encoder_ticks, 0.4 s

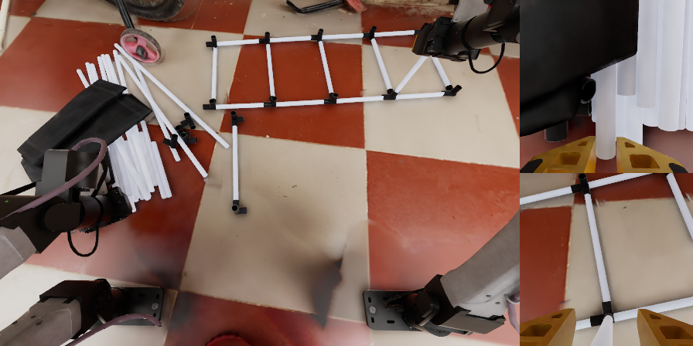R joints -9 120 107 -35 -4 1, 559 -391 167, 66 -3 -75, -13 -99 -8, 39. L joints -1 62 27 -38 -11 -24, 202 341 34, 29 19 -94, 44 -90 -5, 11. Camera 71 -4 558, 39 2 -92, 1 -100 -2
1941,3419,3261,1650,2002,2060,39,2040,2756,2354,1619,1925,1772,11

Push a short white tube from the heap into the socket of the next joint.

1940,3402,3262,1641,2000,2056,41,1886,2661,2411,1358,1936,1568,0
